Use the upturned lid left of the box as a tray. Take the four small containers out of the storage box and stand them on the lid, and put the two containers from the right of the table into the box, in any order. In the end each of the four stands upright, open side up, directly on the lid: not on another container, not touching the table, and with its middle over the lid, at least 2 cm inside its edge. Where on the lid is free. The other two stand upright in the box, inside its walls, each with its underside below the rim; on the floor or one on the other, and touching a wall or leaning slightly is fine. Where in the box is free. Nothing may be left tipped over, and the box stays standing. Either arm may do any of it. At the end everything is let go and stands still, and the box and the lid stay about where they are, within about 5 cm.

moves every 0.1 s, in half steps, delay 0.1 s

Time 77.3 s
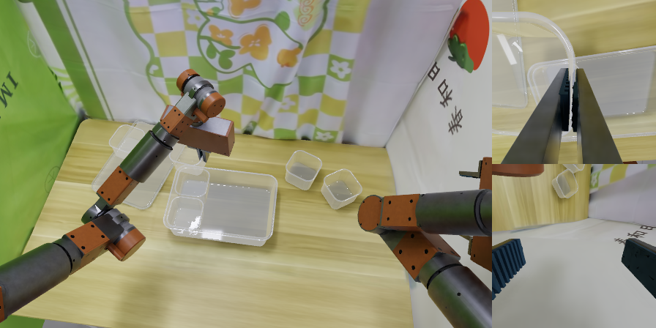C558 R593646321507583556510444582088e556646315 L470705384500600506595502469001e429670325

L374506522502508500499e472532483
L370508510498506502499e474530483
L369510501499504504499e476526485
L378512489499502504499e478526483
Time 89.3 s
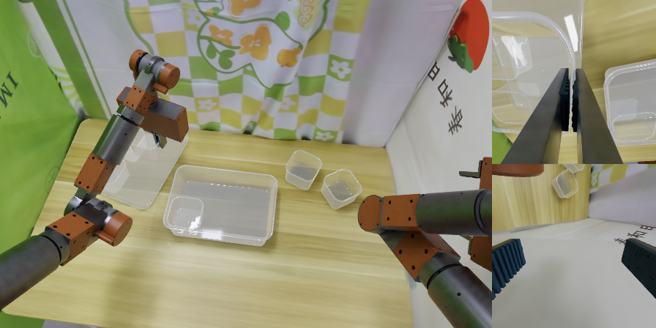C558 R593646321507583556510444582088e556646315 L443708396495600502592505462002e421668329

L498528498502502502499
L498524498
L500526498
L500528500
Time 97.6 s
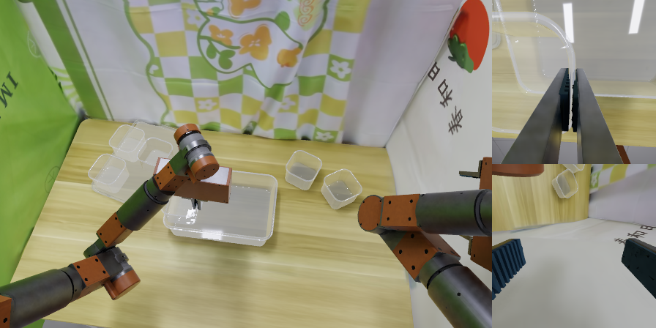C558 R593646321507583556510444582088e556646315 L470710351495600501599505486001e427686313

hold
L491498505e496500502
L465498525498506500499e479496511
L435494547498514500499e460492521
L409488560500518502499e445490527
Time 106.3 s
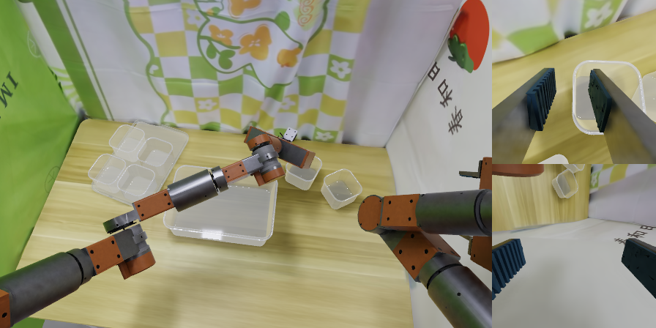C558 R593646321507583556510444582088e556646315 L532718396534582546585494448030e440670321

hold
L502512498
L503524496
L501530496500498502500
L502516498e518512480
L504516498e517514478
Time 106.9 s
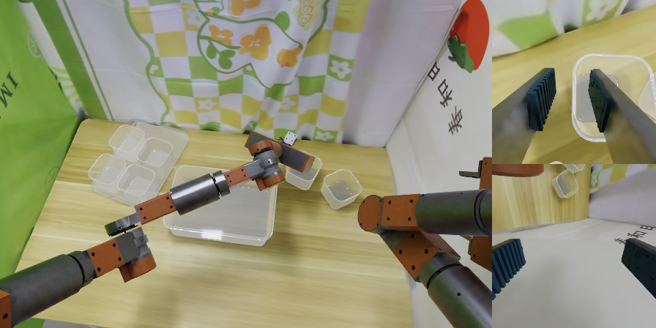C558 R593646321507583556510444582088e556646315 L532722396533582547586495449030e441671319

L505526493
L501528496
L500526498
L500526498
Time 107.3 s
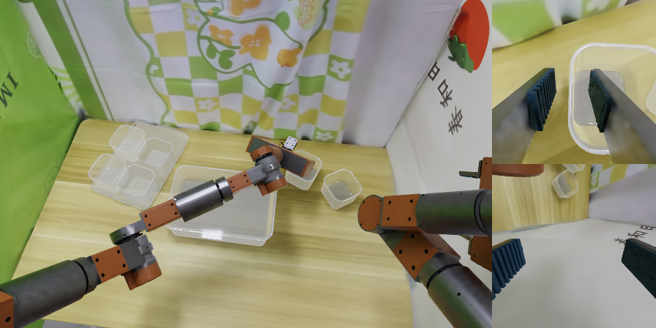C558 R593646321507583556510444582088e556646315 L532727396533582547586495449030e443674316

L500514500500498500470
L500504500500498500470
L502500498500500500481
L502500500500500500493
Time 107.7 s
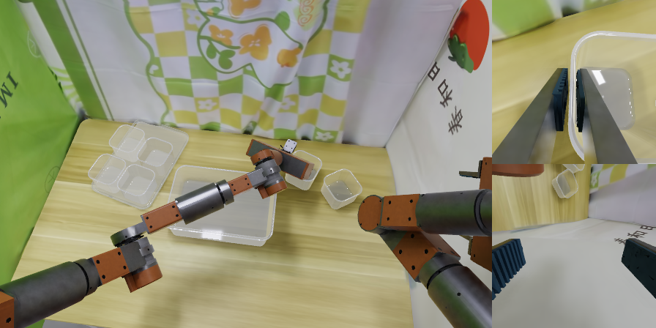C558 R593646321507583556510444582088e556646315 L532730396533582547586494449004e443674316

hold
hold
hold
L500488500
L500476500
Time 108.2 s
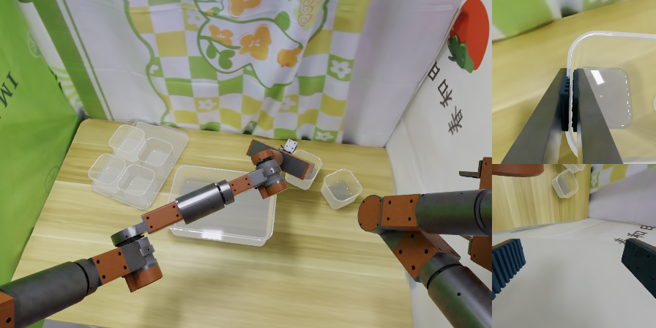C558 R593646321507583556510444582088e556646315 L533730395533582547586494449002e444674316

L500472500
L500472500
L500472502e506498497
L500472502e508496499
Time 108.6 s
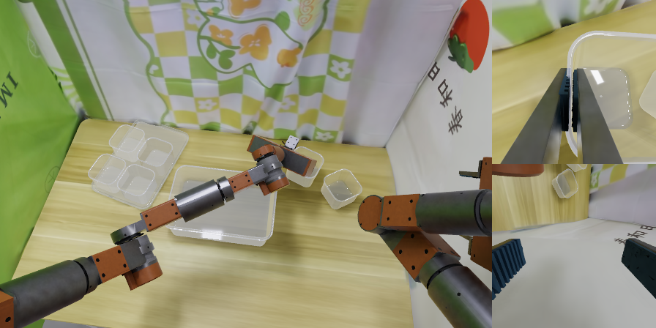C558 R593646321507583556510444582088e556646315 L533724395533582547586495449002e444673316

L502476498
L502476500
L500472502
L500472500
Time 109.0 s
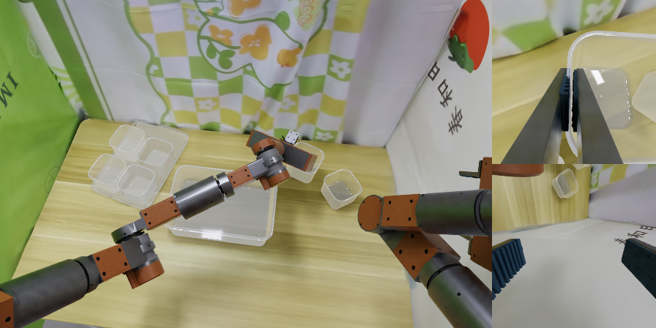C558 R593646321507583556510444582088e556646315 L533718395533582547586495449002e444672317

L500474500
L502472502
L502472502
L500472500
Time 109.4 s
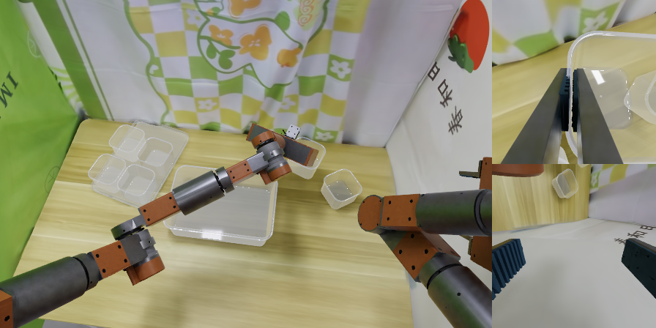C558 R593646321507583556510444582088e556646315 L532713395533582547586495449002e444671318

L500474500
L502484502
L500496502
hold
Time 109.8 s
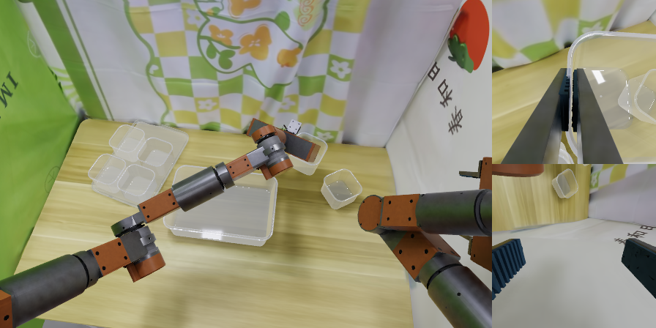C558 R593646321507583556510444582088e556646315 L533708395533582547586495449002e445669319

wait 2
L498500496e500502498
L491498489e495516491
L480498482e490530481
L467498476502498498499e484546472
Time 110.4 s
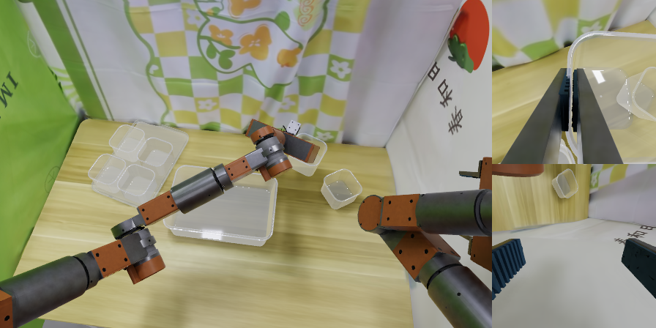C558 R593646321507583556510444582088e556646315 L531707394533581548586495449002e444672317

L450496470504496498499e477558463
L431498466502492498499e474564453
L413498465502488498499e473566445
L396498461502484498499e470568437
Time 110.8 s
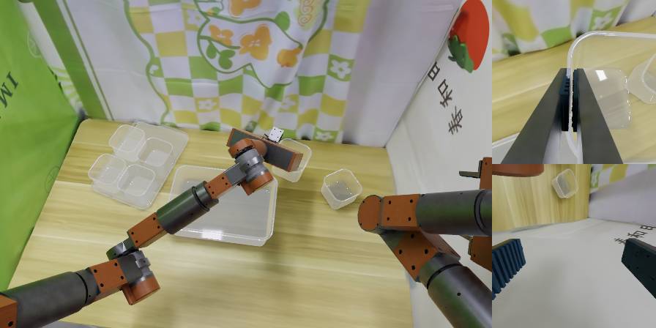C558 R593646321507583556510444582088e556646315 L519706388532580551588495453002e439684309

L382502457500482498499e469566431
L369506454498478498499e469562427
L365508451498476498499e471554427
L366510446496476501499e471548429
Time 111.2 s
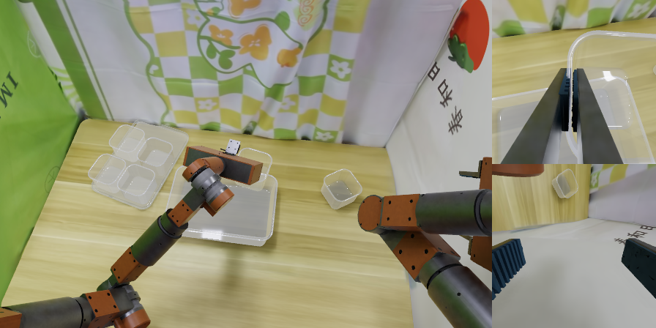C558 R593646321507583556510444582088e556646315 L491705379524579556594494467002e433697295

L376514445494478501499e474538437
L395512451496482499499e477530444
L423510461496486499499e483522458
L457506477498492500499e491510477
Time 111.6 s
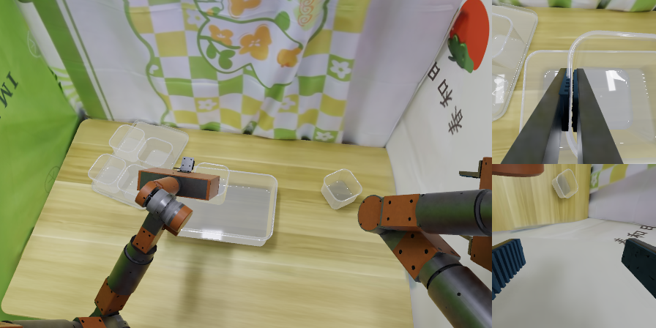C558 R593646321507583556510444582088e556646315 L466708369515581556598494482002e428705283

L485502492e497504490
hold
hold
hold
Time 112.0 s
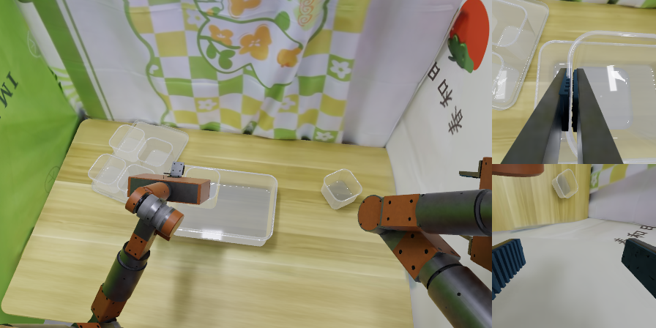C558 R593646321507583556510444582088e556646315 L462708367514582556599494485002e426706280

hold
L498512498
L495524495
L493528493
L493528493
L493526493498498500499
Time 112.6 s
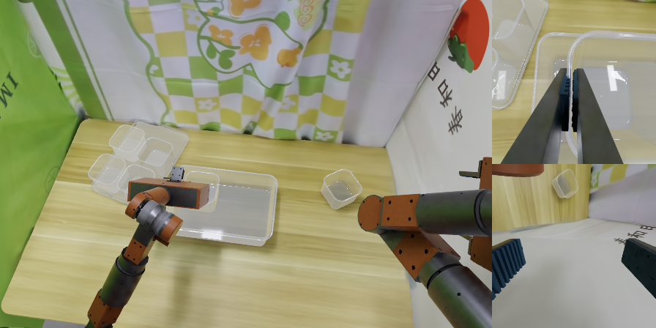C558 R593646321507583556510444582088e556646315 L462712366514581556599494484002e424708277

L496526497
L500528500
L500530498
L498520498
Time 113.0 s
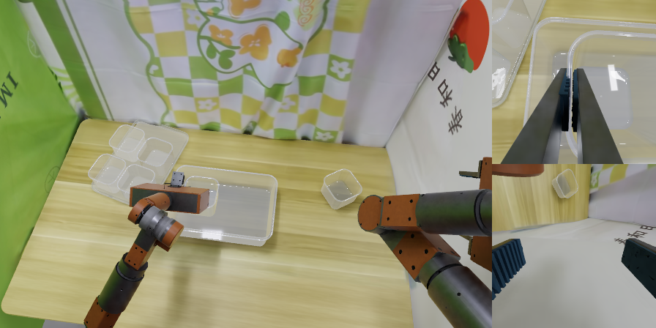C558 R593646321507583556510444582088e556646315 L461718365514582556599494485002e422709273

L498520498
L500526500
L500528498
L500520498
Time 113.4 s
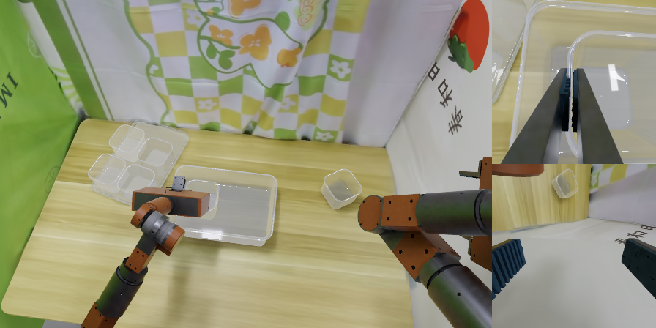C558 R593646321507583556510444582088e556646315 L461723365513582556599494485002e420710270

L498520500
L498524500
L500518498
L500512498
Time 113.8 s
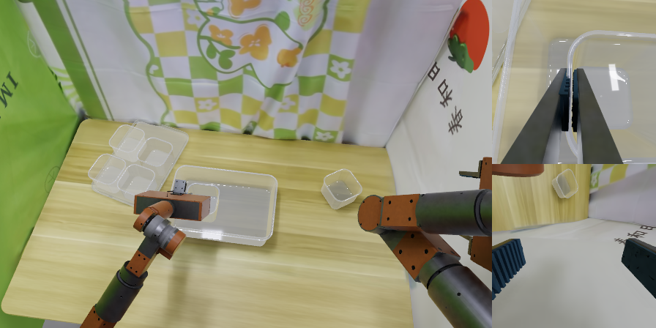C558 R593646321507583556510444582088e556646315 L461727365513582556599494485002e419711268

L500506500500500500529
L500502500500500500529
L500500500500500500521
L500500500500500500508
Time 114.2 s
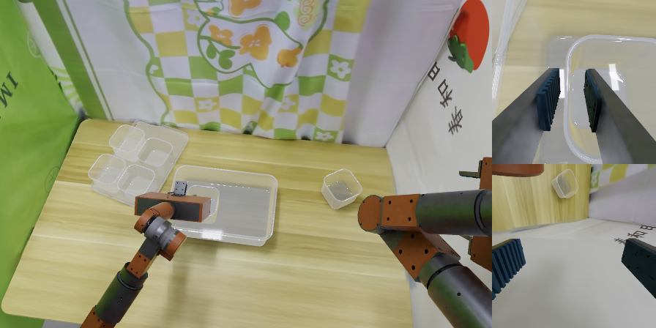C558 R593646321507583556510444582088e556646315 L461728365513582556599494485026e418711268

hold
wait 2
L500488500
L500476500
L500472500
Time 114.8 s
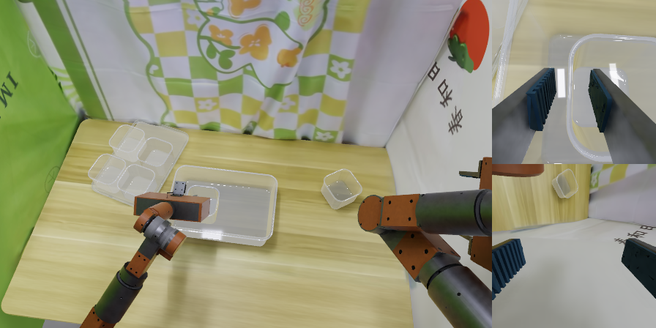C558 R593646321507583556510444582088e556646315 L460727365513582556599494486030e418711268

L500472502
L500472502
L500472502502500500540
L502472500500500500540
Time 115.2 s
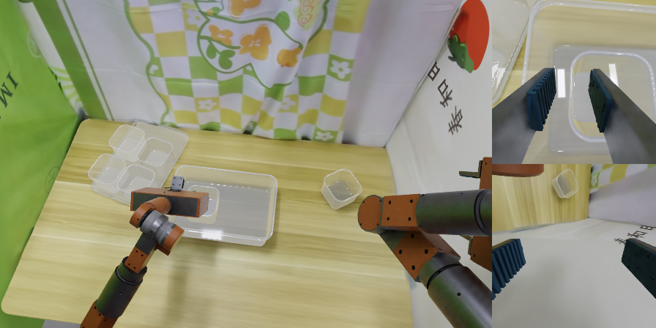C558 R593646321507583556510444582088e556646315 L460722365513582556599494486035e420710271

L502472500500500500540
L502470502502500500536
L500472500500500500523
L500472502500500500511
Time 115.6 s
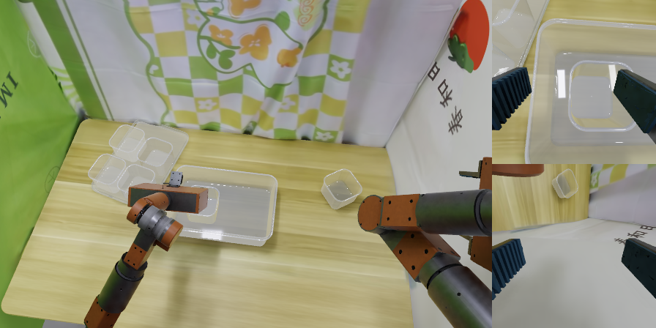C558 R593646321507583556510444582088e556646315 L460716365513582556599494486082e423709274

L502472502
L502472500
L502474502
L502484502
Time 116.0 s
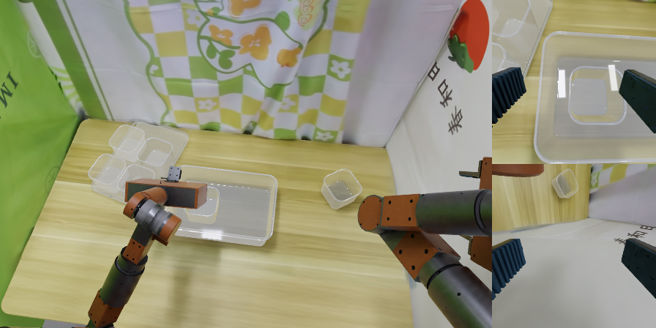C558 R593646321507583556510444582088e556646315 L460710365513582556599494486087e425707278

L500496500
hold
hold
L498504502498502500500e497498508
L493512505490502503500e489494528
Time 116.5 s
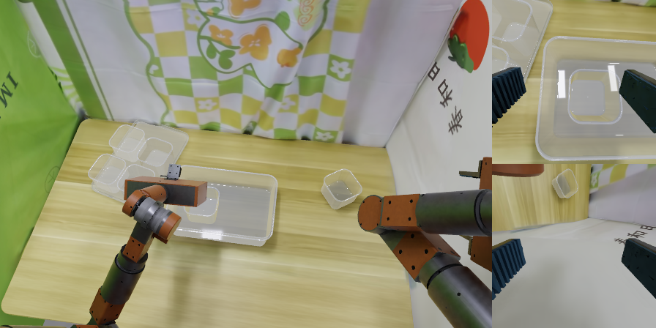C558 R593646321507583556510444582088e556646315 L461708365513582556599494486087e426706280

L483522508481502506500e478486551
L470524514473502509500e469476571
L454520518469502512500e461468586
L442508519465500510500e455458590
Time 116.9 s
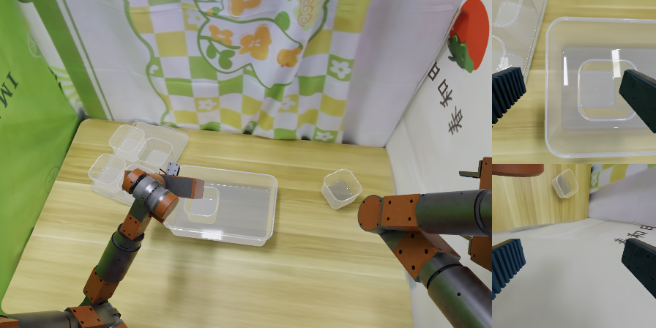C558 R593646321507583556510444582088e556646315 L456714366510591540599497484087e421702291

L432494517463496511500e455450592
L431476515467496508500e455444588
L433464511469496506500e456444578
L438462508472496506500e462448565
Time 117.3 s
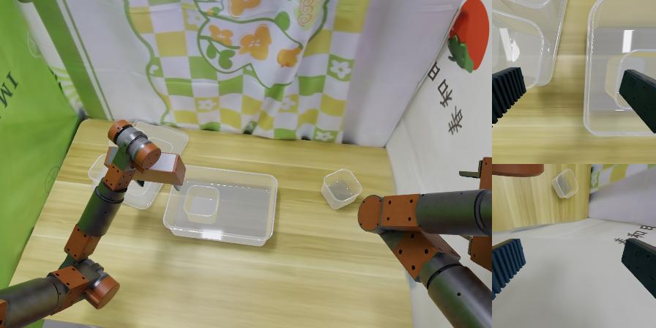C558 R593646321507583556510444582088e556646315 L442712368503599513599499486087e412693309

L453462508480496503500e472458548
L472476504490498501500e483476526
L490490501e493492509
hold
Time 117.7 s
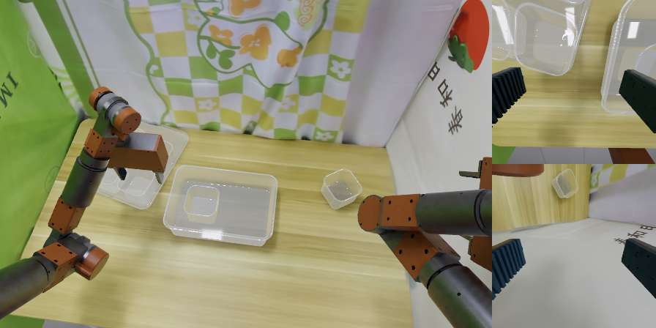C558 R593646321507583556510444582088e556646315 L434706369501600501599499488087e406685318

hold
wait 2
R499506504493492491500e489510493
R494524515478468469500e465536476
R480540531461438445500e438562454
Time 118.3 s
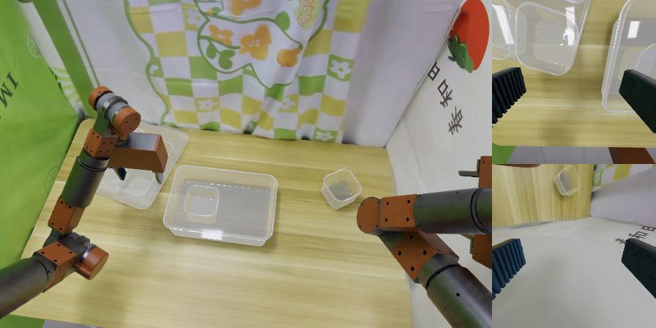C558 R593647322509585553501447585088e554648313 L434706369501600500599499488087e406685318

R461548543451420432500e421574435
R444546549453414433500e420568427
R438534548461424445500e433550434
R453522530475452465500e458530455
